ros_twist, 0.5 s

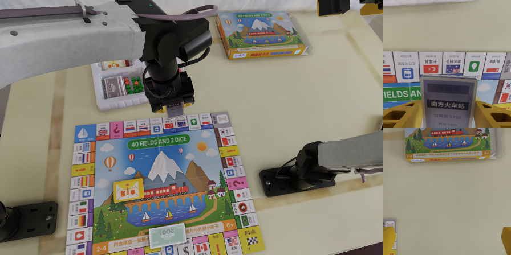R 277 -403 301, 46 -2 -89, -1 -100 2, 94. L 209 -41 100, 4 -17 -99, 6 -98 17, 42. Camera -78 6 558, 43 -16 -89, -16 -98 10

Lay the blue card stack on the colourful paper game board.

right_twist: {linear: {x: 0.000, y: 0.000, z: 0.000}, angular: {x: 0.00, y: 0.00, z: 0.00}}
right_gripper: {position: 0.094}
left_twist: {linear: {x: -0.259, y: -0.066, z: -0.029}, angular: {x: 0.26, y: -0.03, z: -0.16}}
left_gripper: {position: 0.037}
